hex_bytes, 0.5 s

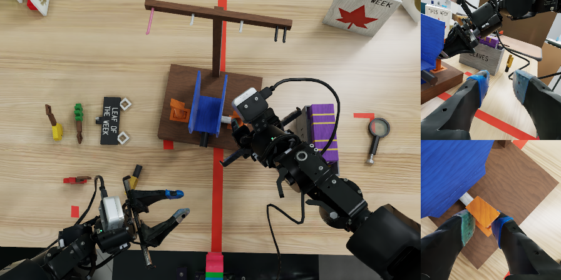R 55 754 207, -41 71 57, 81 1 58, 14. L -48 699 46, 92 -15 37, 33 -25 -91, 25. Camera 822, 0 98 22, 100 0 0

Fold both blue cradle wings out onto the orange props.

80280C7F7803819815B5284C70A8AEAF4669800FFF
